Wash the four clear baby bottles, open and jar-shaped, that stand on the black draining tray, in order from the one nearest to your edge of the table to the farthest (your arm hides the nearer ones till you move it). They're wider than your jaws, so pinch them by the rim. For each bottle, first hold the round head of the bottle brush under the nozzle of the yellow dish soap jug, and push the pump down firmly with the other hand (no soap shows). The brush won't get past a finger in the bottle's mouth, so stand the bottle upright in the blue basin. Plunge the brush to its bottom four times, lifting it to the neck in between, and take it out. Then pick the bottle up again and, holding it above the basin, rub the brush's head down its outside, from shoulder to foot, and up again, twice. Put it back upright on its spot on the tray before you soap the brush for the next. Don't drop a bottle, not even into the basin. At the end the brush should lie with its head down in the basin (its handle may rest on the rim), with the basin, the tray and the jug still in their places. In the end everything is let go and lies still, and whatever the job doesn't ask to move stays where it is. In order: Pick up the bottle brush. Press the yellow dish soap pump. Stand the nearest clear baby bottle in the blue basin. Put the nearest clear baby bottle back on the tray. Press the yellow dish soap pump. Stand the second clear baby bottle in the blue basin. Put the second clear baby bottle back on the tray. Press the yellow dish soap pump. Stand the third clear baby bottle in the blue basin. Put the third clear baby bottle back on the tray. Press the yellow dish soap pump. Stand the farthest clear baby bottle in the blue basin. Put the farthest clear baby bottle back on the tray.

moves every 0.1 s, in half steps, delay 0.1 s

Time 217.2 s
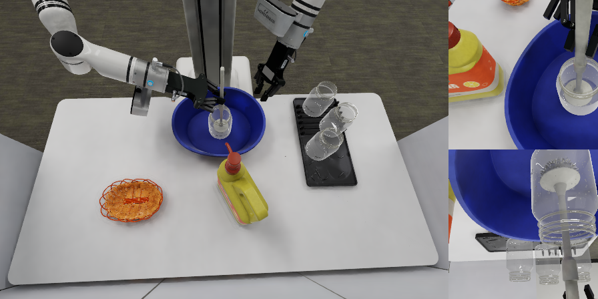C569 R506615332592538495505500600015e408563380 L530623338471589464456521587025e596557400

R494474502
R494474500
R494476500
R496474502
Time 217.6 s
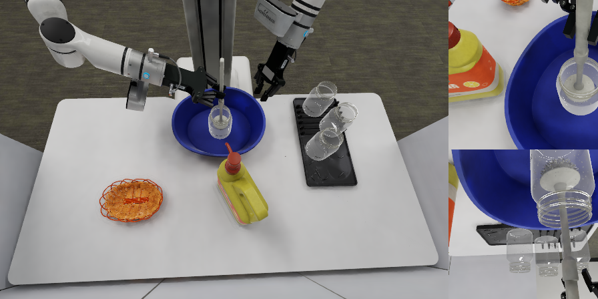C569 R506608332592538495506500600015e404560380 L530623338471589464456521587025e596557400

R496474502
R494474500
R494474500
R496474500
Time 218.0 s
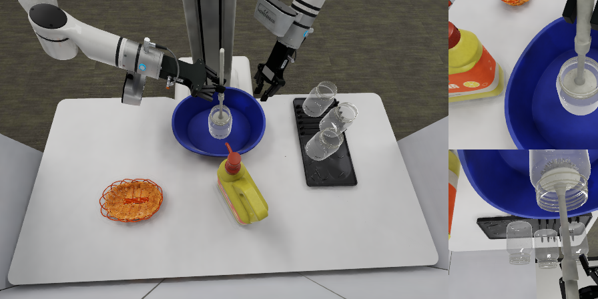C569 R505603332592538495506500600015e401558380 L530623338471589464456521587025e596557400

R496474500
R496472500
R498472500
R498472500
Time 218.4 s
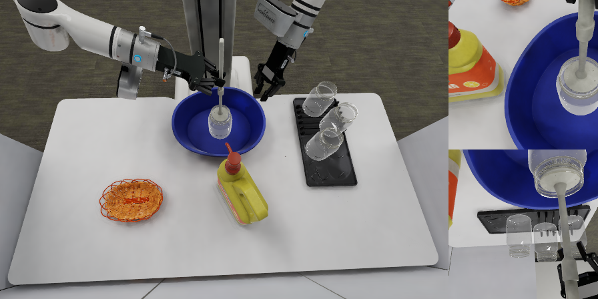C569 R505597332592539495506499600015e399555379 L530623338471589464456521587025e596557400

R496472500
R496470498
R498470498
R498470498
